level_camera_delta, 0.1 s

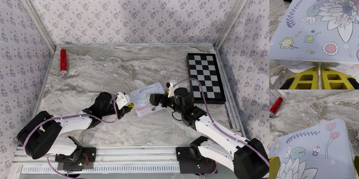R 119 808 445, -55 47 70, 83 44 36, 93. L -23 849 403, 83 41 37, 42 -2 -91, 0. Camera 952, -1 86 51, 100 1 0

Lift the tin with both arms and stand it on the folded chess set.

R510482495498490504499 L539458521510499486501
